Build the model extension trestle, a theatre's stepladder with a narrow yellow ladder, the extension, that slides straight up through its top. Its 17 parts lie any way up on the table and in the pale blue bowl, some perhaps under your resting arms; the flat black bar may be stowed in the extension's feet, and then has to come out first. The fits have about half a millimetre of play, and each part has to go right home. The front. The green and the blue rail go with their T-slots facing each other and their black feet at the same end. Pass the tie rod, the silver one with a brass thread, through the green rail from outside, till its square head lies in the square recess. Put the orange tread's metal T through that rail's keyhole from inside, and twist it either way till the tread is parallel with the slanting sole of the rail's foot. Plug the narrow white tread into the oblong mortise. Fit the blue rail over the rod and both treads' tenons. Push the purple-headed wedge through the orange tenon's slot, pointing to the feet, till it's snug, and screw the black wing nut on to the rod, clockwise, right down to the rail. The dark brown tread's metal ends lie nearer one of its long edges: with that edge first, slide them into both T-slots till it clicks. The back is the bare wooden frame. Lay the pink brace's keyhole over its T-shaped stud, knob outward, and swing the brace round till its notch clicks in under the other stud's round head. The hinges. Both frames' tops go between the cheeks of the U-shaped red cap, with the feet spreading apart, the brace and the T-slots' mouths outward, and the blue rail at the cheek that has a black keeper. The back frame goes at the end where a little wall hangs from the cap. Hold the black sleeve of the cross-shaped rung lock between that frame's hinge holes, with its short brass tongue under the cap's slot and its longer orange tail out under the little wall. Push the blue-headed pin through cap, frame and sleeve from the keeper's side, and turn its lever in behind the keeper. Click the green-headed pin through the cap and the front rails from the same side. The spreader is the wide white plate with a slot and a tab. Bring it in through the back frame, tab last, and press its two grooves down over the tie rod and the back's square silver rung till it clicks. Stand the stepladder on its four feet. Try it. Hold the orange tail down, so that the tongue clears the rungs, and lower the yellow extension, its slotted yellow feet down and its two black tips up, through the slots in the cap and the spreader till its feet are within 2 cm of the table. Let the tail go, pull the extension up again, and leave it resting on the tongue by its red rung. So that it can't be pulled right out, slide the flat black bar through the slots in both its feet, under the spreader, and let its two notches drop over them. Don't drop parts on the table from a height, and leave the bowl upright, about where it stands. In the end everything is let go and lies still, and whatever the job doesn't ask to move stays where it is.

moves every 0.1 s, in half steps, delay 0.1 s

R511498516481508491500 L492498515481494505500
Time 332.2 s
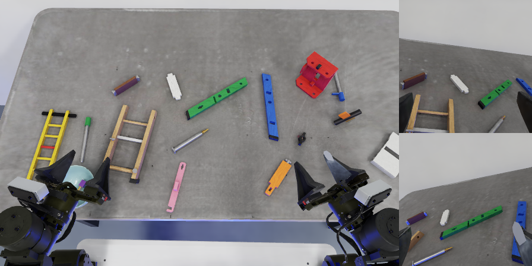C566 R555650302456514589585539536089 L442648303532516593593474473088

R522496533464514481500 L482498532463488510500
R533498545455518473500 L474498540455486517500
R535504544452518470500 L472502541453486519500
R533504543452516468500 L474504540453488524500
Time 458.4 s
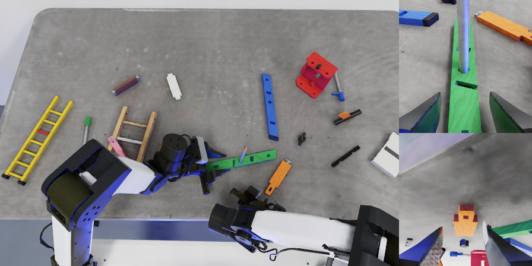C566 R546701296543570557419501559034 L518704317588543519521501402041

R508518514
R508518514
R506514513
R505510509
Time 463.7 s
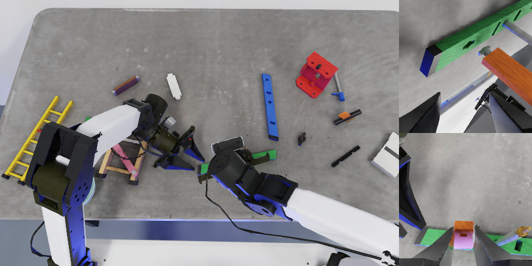C566 R512679314480573565597504525015 L498694313576554464564430532041

R490496509504510513490
R494490508504504507490
R496492507504504505490
R498492507503504503490
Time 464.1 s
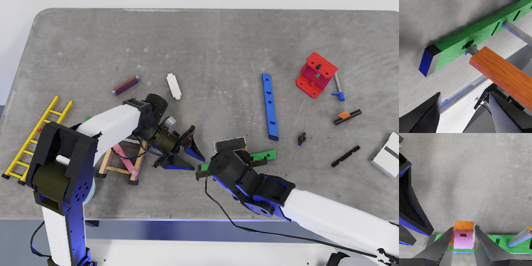C566 R511679314479573565597508523015 L498694313577553464564430533041

R498492507505504503490
R498492507
R498492507
R498490507
R498492507
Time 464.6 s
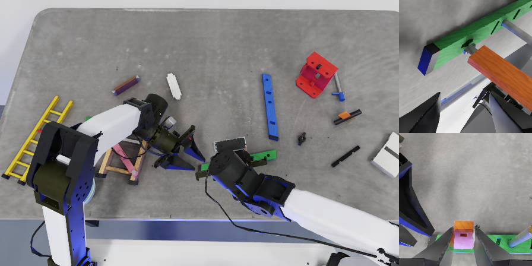C566 R511679315479572566597508523015 L498694313577553464564431533041

R499492504
R497492505
R499494504
R499494504
R499494504
R499494504
R499494504
R499494504
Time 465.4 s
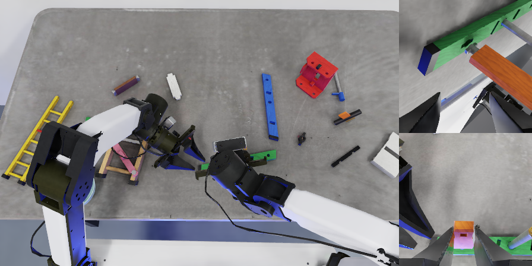C566 R511679315479572567597508522015 L498694313577553464564430533041

R499496502
hold
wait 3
R499500502499498502490
R497502503
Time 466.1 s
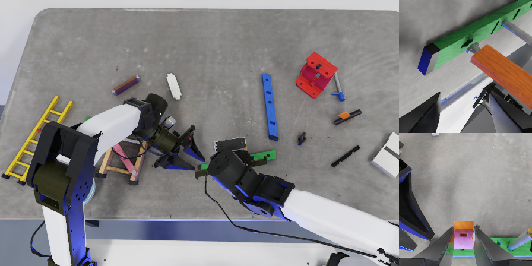C566 R511679315479571567597509522015 L498694313577553464564430533041

R499502502
hold
R500506500
R500510500
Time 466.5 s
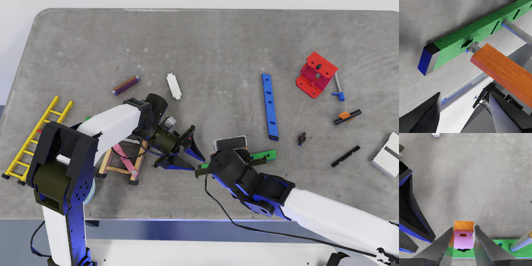C566 R510679316478571567597510522015 L498694313577553464564430533041

R499512498499498496490
R499512498498498494490
R498508499500498492490
R495506497501498489490
